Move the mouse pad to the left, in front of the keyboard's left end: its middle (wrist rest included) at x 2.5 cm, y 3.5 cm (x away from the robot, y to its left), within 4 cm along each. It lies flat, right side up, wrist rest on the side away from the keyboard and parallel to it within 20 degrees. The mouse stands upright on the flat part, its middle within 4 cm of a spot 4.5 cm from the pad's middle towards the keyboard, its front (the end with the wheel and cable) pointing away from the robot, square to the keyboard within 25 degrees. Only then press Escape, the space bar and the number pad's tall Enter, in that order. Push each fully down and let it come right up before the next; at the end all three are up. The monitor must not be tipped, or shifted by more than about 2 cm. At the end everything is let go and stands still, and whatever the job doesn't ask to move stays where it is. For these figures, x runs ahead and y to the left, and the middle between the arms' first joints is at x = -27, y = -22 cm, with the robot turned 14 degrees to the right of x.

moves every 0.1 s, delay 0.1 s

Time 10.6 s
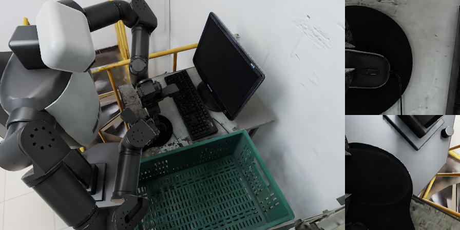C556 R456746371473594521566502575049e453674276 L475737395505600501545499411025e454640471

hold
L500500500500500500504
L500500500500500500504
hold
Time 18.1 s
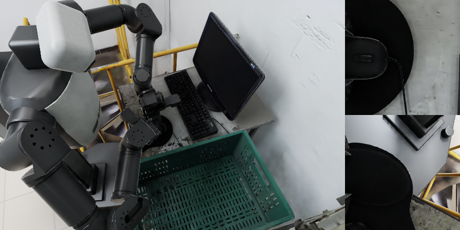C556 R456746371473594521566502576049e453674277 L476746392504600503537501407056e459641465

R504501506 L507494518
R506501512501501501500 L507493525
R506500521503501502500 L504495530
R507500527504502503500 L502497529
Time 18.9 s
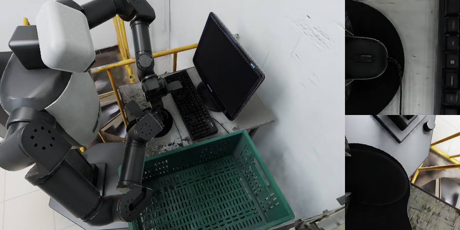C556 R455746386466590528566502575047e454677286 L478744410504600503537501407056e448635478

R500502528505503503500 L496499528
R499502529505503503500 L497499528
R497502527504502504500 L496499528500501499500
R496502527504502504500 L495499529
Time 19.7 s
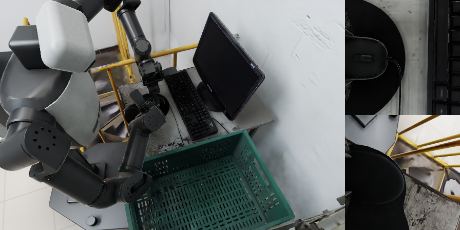C556 R449746410456580542569500572044e452682302 L472744434504600502536500407056e428631490

R496501527505502504500 L494499529
R496501527504503505500 L494499529
R496501525504502504500 L494500528
R497501522503502503500 L495501524
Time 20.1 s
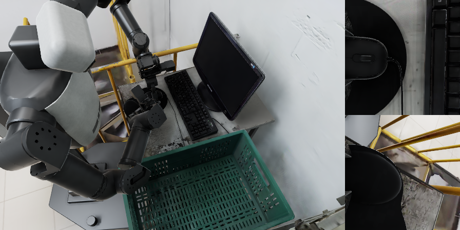C556 R446746420452574547570500571043e450684308 L470744443504600502536500407056e421630493

R499501517502502502500 L497501519
R500501514502501502500 L498502514
R500501511e506496508 L499502510
R501501510e507495506 L499502507
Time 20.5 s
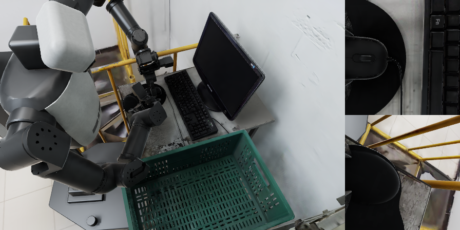C556 R444746427450570551571500570043e449684314 L468745450505600502536500407056e416629495

R502501507 L499501506
R502501506501501500500 L499501505
R502501506 L499501505
R501501506 L500501505
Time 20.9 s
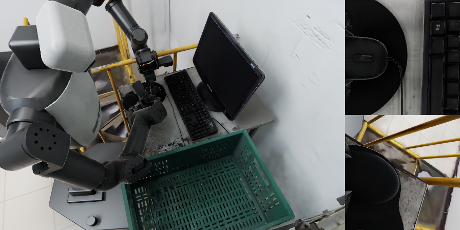C556 R444746430450569551571500570043e451683316 L467745451505600502536500407056e415629495

R502501504e506496502 L500501504
R502501501500501500519e508495500 L500502504
R504501499499500499519 L499503504
R504500500500500499515 L498502504
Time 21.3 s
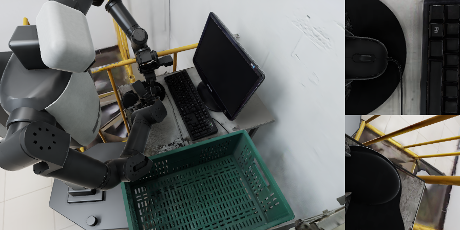C556 R443747430450570551572501570056e452682317 L468746452505600502536500407056e414629495

R503498502501500499506 L498501502
R502498502
R502498501
R502498501
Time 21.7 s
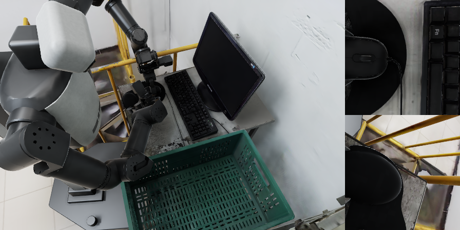C556 R443746430450570551572500570062e452682316 L467746453505600503536501407056e414629495

R502498501
R502498502
R502498502
R503499502
R503499502
R502498502
R502497502
R502497502
R502498502
R502498502
R502498501
R502498501
R502499501
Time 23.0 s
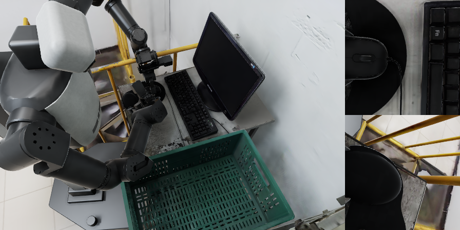C556 R443746430450570551572500570062e452682316 L467746453505600503536501407056e414629495

R502499501
R502499501
R502499501
R502499501
R502499501
R502499501
R502499501
R507491494 L500500500500500500521
R512482487 L500500500500500500521
R520481481498502498500 L500498500500500500516
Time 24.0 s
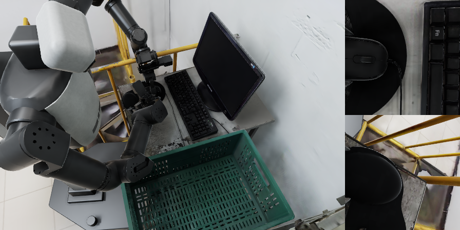C556 R446743428450570551572500570062e454681313 L467746453505600503536501407070e414629495

R523483478497503496500 L500496500500500500506
R522484477497503496500 L501495500
R524487477495504495489 L501490500
R526490477494505493489 L501484500
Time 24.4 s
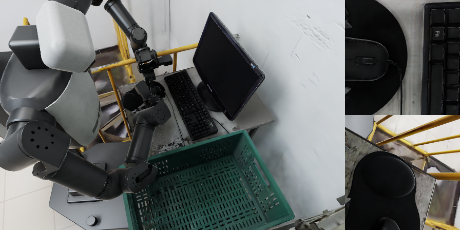C556 R455738418457576549575501566060e457678306 L467744453505600503536501407076e413628495

R526491478494505493492 L502482500
R527493478494505494482 L508481504
R529493480494505493484e514486490 L513481507500500497500
R530494481493505493489e514486492 L517482510501500496500
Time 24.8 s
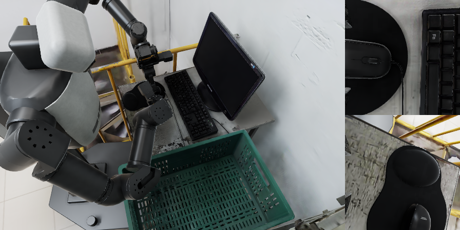C556 R467736408469584544581499559040e462675301 L469737454506600502536500407076e410627496

R530495482493504493481 L519486513502500495493
R530496483493505493484 L525489517503500494493
R530496483493505493488 L525491519503500494494
R531496485494504494482 L526493518502500494477
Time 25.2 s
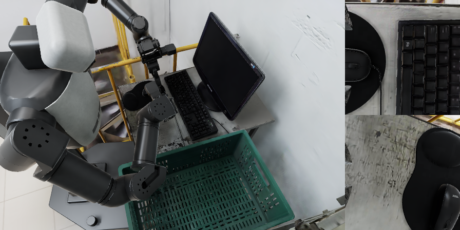C556 R479734401481591537585496553023e466669300 L477732460513599506536501407070e409626496

R533497485493505494485 L527495518502500494479
R534498485493506493491 L527496519503500494484
R532497487493505493490 L526496518502500493474
R533497487493505494492 L526497518502501493478
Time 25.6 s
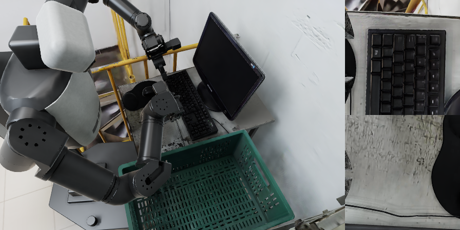C556 R493733395492595529588493546003e471665301 L487731467522597508535500407044e410625496

R533497488493505493500 L525498519503500494484
R533499487493505493500 L526499518502500495475
R532501487493504494500 L527500517502500496479
R533501487493505494500 L526501519502500496486
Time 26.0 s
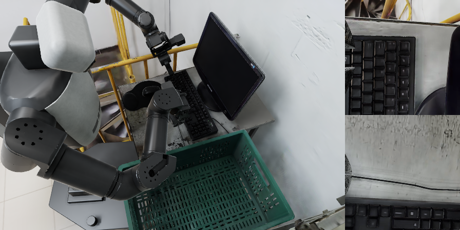C556 R507733390503598520591489541000e474660304 L497731475529595511535500406013e413625495

R533503487493505494500 L526503517501500497488
R529505489494504494500 L522505517501500499491
R525505490495504495500 L519505513e514508496
R519504492496503497500 L514505511e511509496
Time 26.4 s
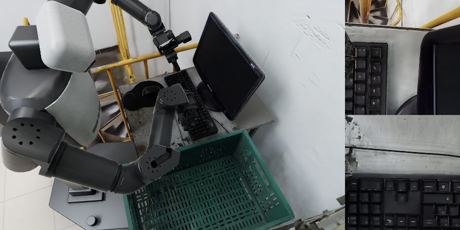C556 R519734385512599511592485536000e476657307 L506733482532594512535501406000e418626494

R512502495497502498500 L509503506
R509503497 L507504504
R509505498 L507505504
R509505496 L506506504
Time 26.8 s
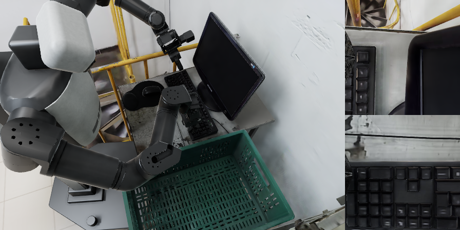C556 R524736383514599508592484535000e476656309 L510734484532594512535500406000e421628493

R507503498 L505505503
R505503499 L503505502
R504503499 L503504502
R502502500 L501503502
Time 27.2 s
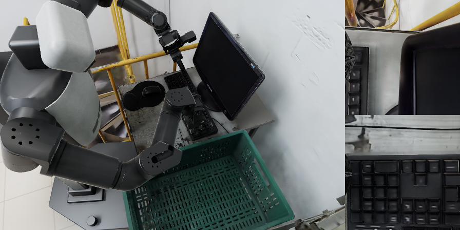C556 R526737382514599508592484535000e476656309 L511735485532594512535500406000e423629493

R502502500 L501503501
R503503500 L501505501
R503503500 L502505501
R501502500 L501503501
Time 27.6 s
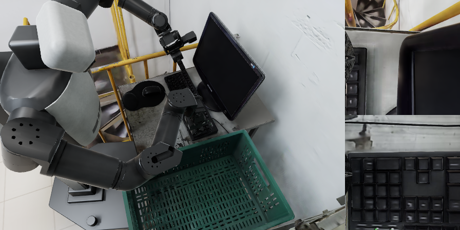C556 R528738382514599508592484535000e476657310 L512737486532594512535500406000e424629492

hold
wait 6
L500503499
L500505499
L500505499
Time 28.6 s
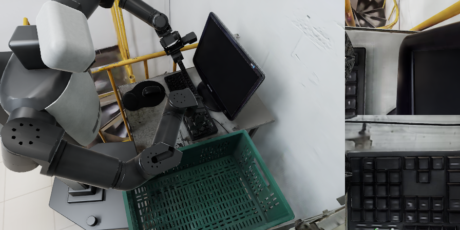C556 R528739382514599508592484535000e476657310 L512738486532594512535500406000e425629492

L501503499
L501503499
L500504500
L499504501
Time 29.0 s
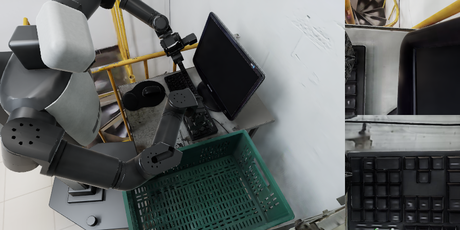C556 R528739382514599508592484535000e476657310 L512739485532594512535500406000e426630492

L500504500
L500504500
L500504500
L500500500
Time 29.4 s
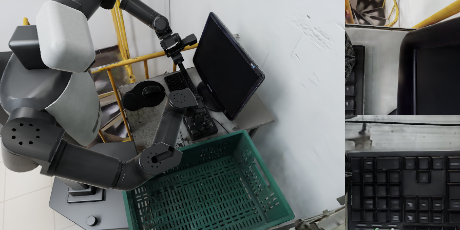C556 R528739382514599508592484535000e476657310 L513740486533594512535500406000e426630492

L500500500
hold
hold
L499492500
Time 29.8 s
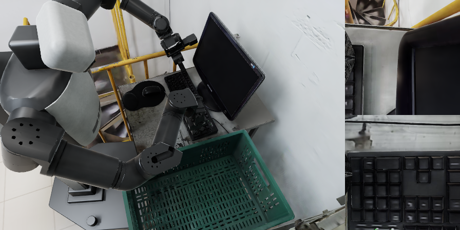C556 R528739382514599508592484535000e476657310 L513740486532594512535500406000e426630492

L500484500
L497485487
L493490474
L488496465
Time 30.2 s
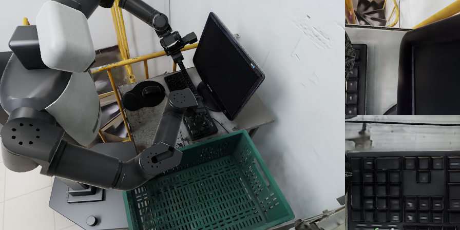C556 R528739382514599508592484535000e476657310 L511736481532594513535501406000e424629492

L487498465
L488498469
L487500468
L486501467
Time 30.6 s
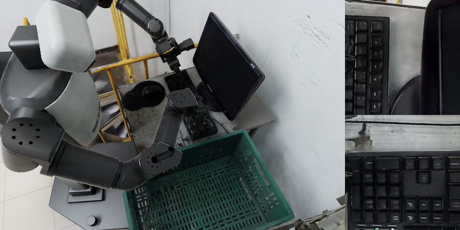C556 R528739382514599508592484535000e476657310 L507735468533594513535501406000e423630493

L486502468
L489504472
L491505477e500509498
L492506480e500509498
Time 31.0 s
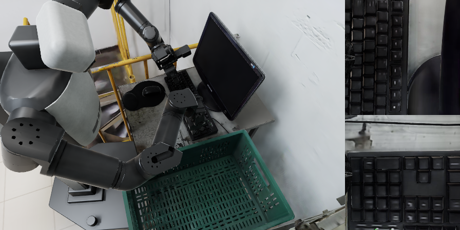C556 R528739382514599508592484535000e476657310 L503736457532594513535501406000e423631492

L495504484
L496502487
L496501490
L497501492
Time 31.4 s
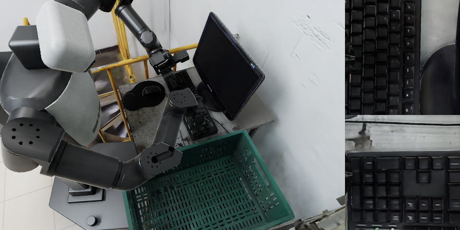C556 R528739382514599508592484535000e476657310 L501738452532594512535500406000e424634492

L498503494
L498503495
L498504496
L498504496
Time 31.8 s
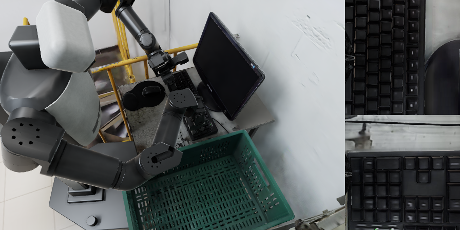C556 R528739382514599508592484535000e476657310 L501739450532594512535500406000e425634491

L498504496
L498502497
L499501498
hold
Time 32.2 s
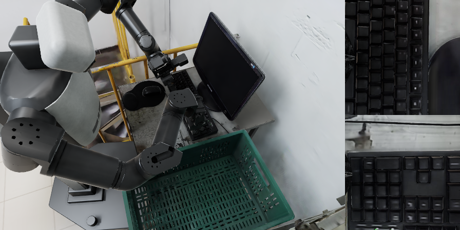C556 R528739382514599508592484535000e476657310 L500740449532594512535500406000e425635491

hold
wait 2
L499502500
L498504499
L497505499
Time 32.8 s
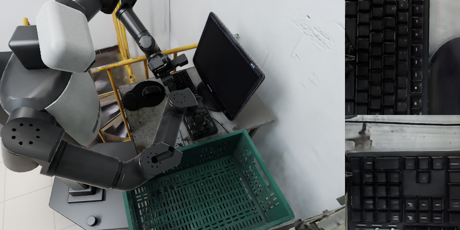C556 R528739382514599508592484535000e476657310 L500741449532594513535501406000e425635491

L498505499
L499503499
L500503499
L500504500
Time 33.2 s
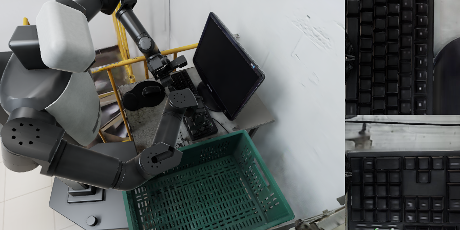C556 R528739382514599508592484535000e476657310 L499742448532594512535501406000e426636491

L500504500
L500504500
L500504500
L500500500
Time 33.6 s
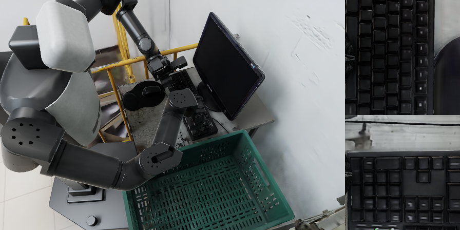C556 R528739382514599508592484535000e476657310 L500743448532594512535500406000e426636490

L500500500
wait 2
L500492500500500500514
L500484500500500500510
L499467499500500499540
L497455499500500499540
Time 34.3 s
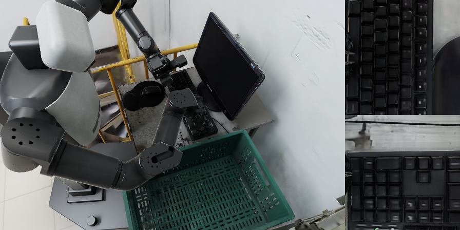C556 R528739382514599508592484535000e476657310 L498737448531594513535501406018e424635491

L500469499499500499540
L503488500499500499540
L500498500500500500540
L501498501500500499534
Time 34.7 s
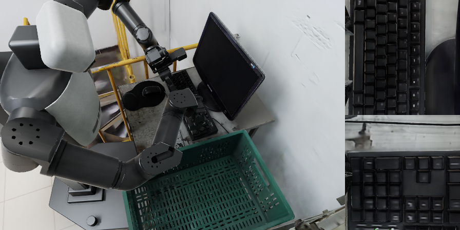C556 R528739382514599508592484535000e476657310 L498730448532594512535501406073e422632493

L501498501500500499520
L501499501500499500509
hold
hold
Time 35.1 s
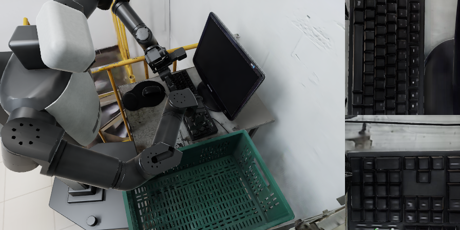C556 R528739382514599508592484535000e476657310 L498730448532594513535501406093e422632493

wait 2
R500502500
R499504500
R499506500
R499506500
R499505500
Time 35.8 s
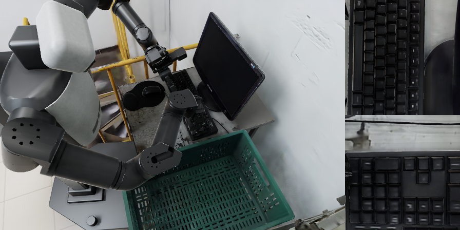C556 R527740382514599508592484535000e476658310 L498730448532594513535501406093e422632493

R499504500
R499504500
R500504500
R500504500
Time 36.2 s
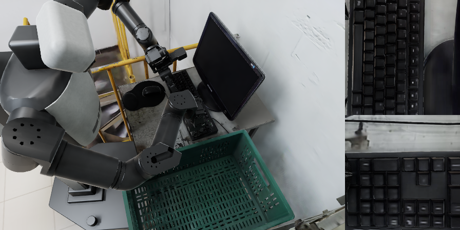C556 R527742382514599508592484535000e475658310 L498730448532594513535501406093e422632493

R499504499
R499505499
R500500500
R500500500
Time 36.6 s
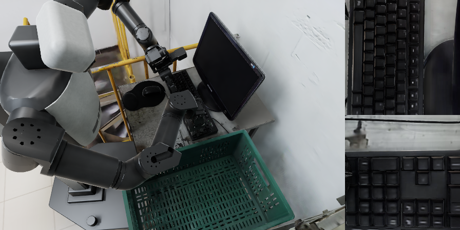C556 R528742383514599508592484535000e475658311 L498730448532594513535501406093e422632493

hold
hold
R500492499500500500514
R500484499500500500510
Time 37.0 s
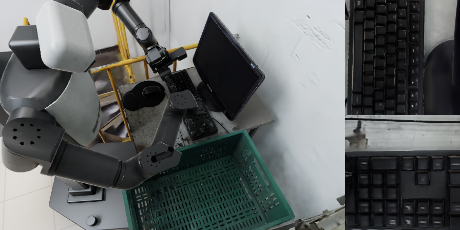C556 R527741382514599508593484534001e476657310 L498730448532594513535501406093e422632493

R498468499500500499540
R496457499500500499540
R499470501501499499540
R502490500500499499540
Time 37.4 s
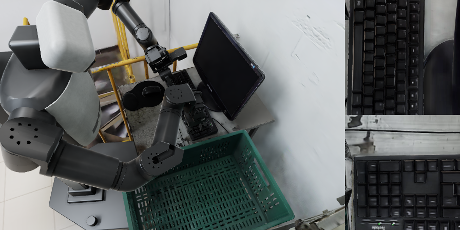C556 R526729383514599509592484535047e478654308 L498730448532594513535501406093e422632493

R500500498500500500540
R500500499500500500533
R500500500500500500519
R500500500500500500508
